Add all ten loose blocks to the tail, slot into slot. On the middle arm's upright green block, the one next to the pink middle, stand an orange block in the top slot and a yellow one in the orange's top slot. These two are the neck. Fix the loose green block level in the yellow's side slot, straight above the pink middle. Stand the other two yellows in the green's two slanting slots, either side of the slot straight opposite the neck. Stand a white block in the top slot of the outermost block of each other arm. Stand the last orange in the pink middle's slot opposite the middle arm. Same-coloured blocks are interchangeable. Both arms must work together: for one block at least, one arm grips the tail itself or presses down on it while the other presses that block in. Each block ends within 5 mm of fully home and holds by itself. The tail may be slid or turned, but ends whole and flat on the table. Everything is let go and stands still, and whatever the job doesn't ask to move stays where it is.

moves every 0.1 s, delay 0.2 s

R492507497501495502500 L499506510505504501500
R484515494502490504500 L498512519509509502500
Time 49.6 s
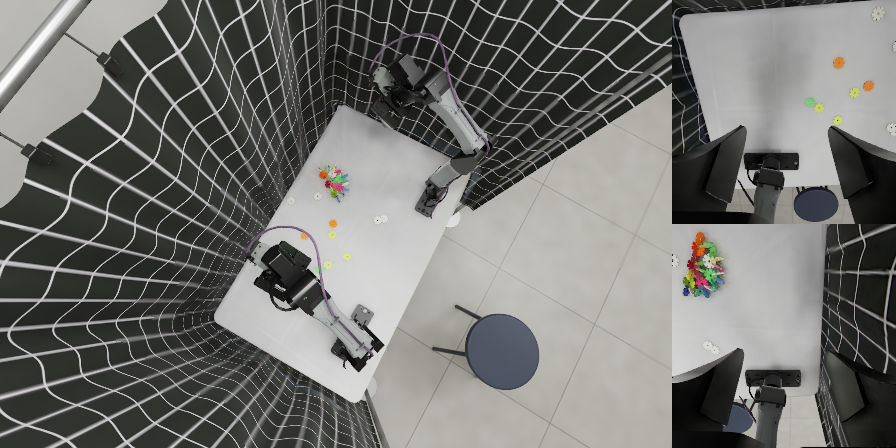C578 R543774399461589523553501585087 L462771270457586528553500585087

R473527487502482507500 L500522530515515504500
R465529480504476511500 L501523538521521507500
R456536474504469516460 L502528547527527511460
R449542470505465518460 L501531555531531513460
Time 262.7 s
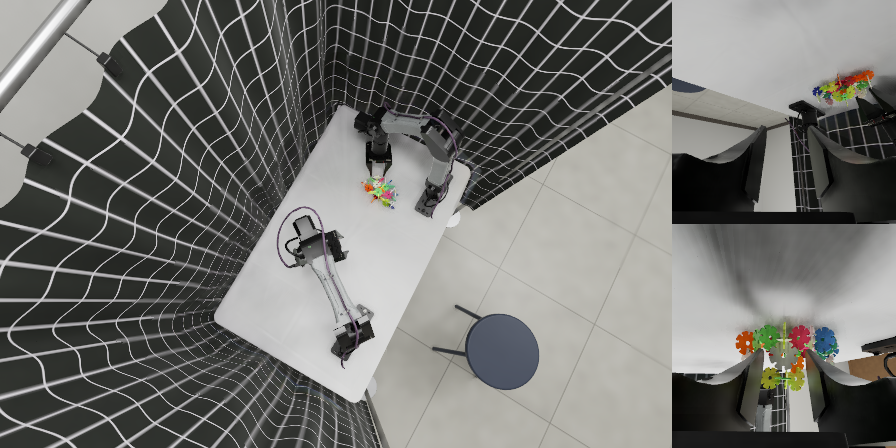C578 R540838370502593464600497498044 L506800295527595516468493594044

R504475505
R505469507
R505465508500500500500
R505461506502500503500
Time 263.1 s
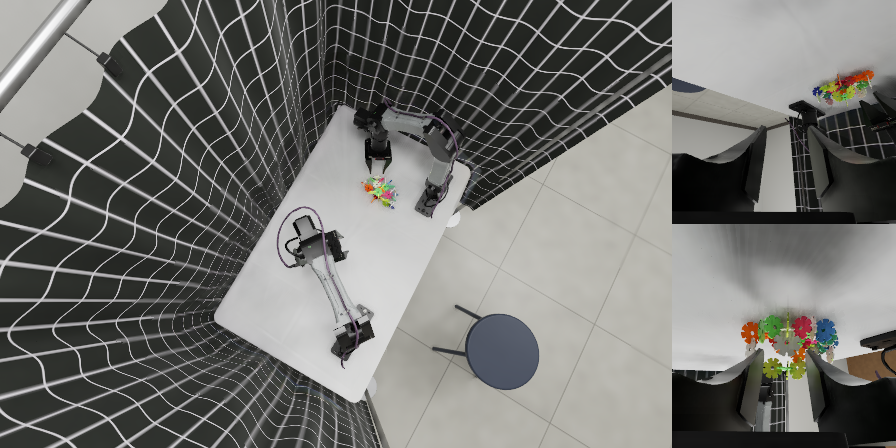C578 R539832372500594465600499498044 L506800295527595516468493594044

R505457504505500506500
R505462502505500507500
R504469502505500506500
R504483501502500502500
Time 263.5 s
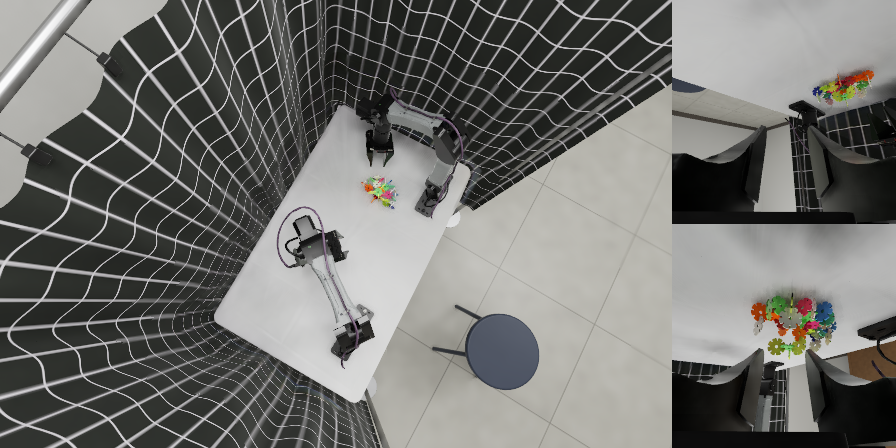C578 R538821375493595471600506498044 L506800295527595516468493594044

R503492500
R503496500
R502496500
R501497500
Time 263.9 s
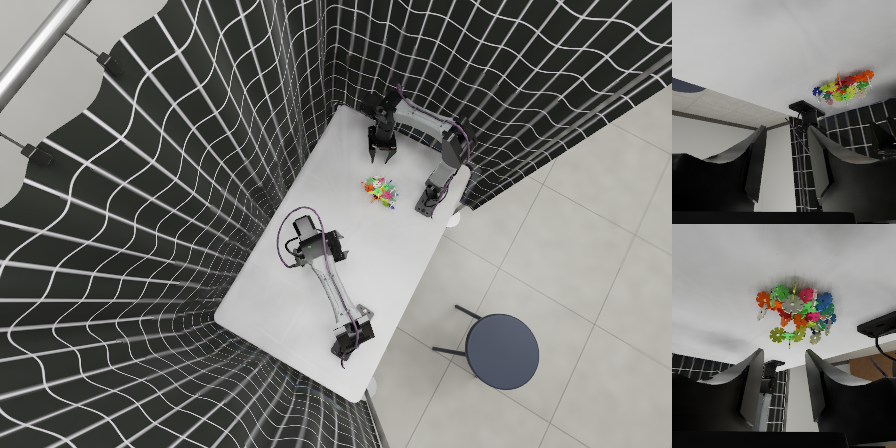C578 R539817375492596472600508498044 L506800295527595516468493594044

R501497501
R501497501
R501498501
hold
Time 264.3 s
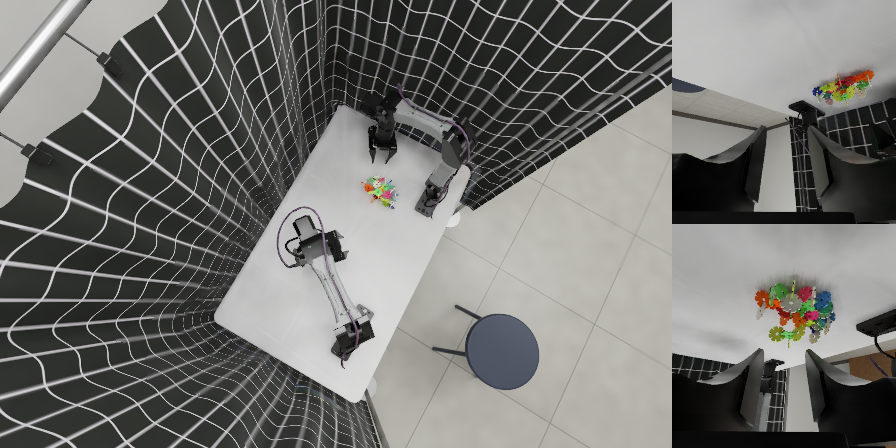C578 R539817375492596472600508499044 L506800295527595516468493594044

hold
hold
hold
hold
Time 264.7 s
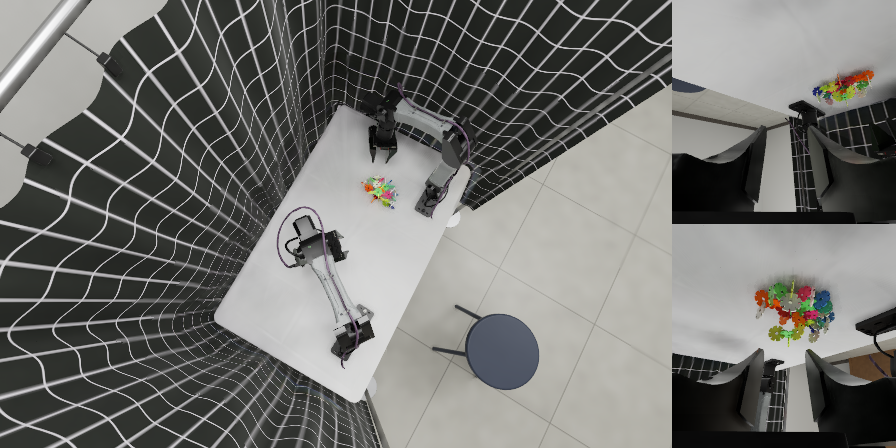C578 R539816375492596472600508499044 L506800295527595516468493594044

hold
hold
hold
hold
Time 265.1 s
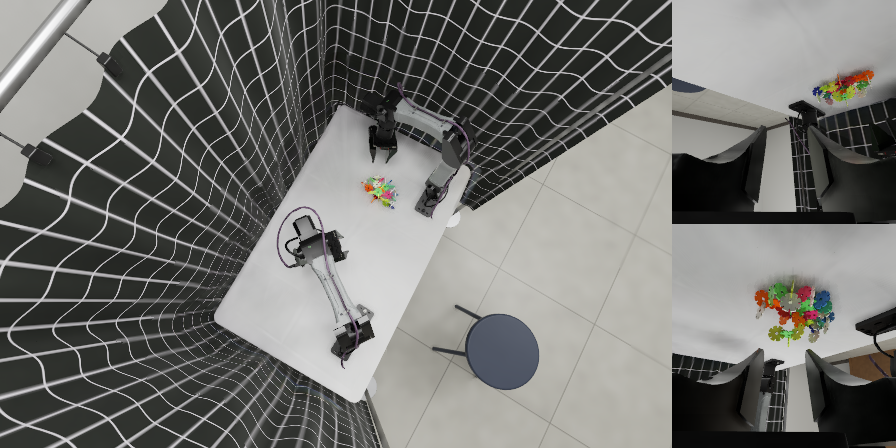C578 R539816375492596472600508498044 L506800295527595516468493594044

hold
hold
hold
hold
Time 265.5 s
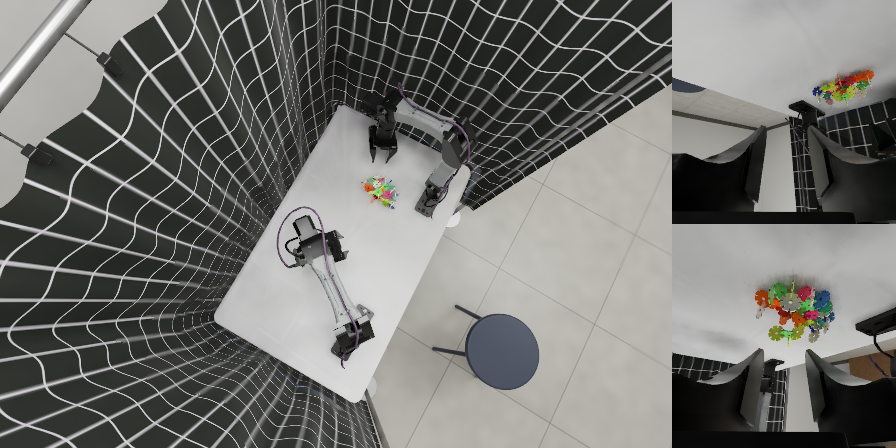C578 R539816375492596472600508498044 L506800295527595516468493594044

hold
hold
hold
hold
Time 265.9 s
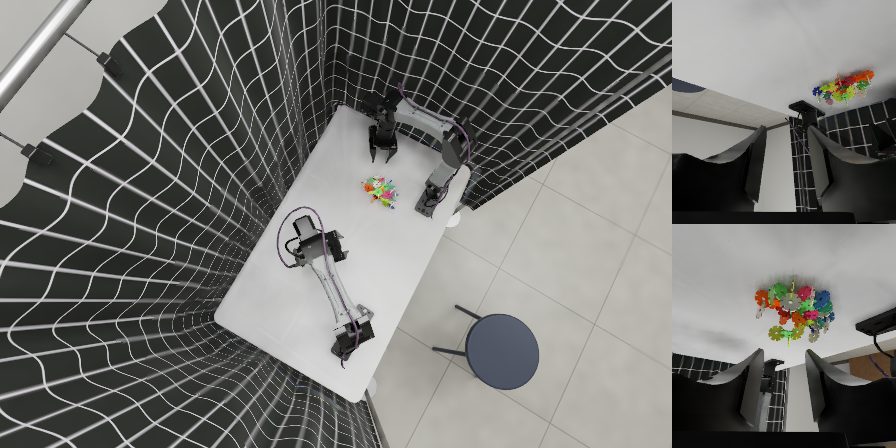C578 R539816375492596472600508498044 L506800295527595516468493594044

done
